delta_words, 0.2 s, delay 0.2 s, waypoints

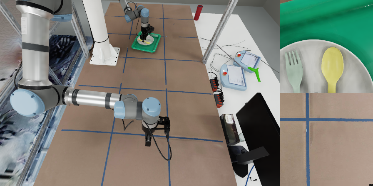R 48 812 261, -1 100 -8, -6 -8 -99, 87. L 51 971 1384, 0 100 0, -57 0 -82, 41. Camera 1001, 0 82 57, 100 0 0

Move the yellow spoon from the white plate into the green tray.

L down 3 away 1 ccw 1 open 1
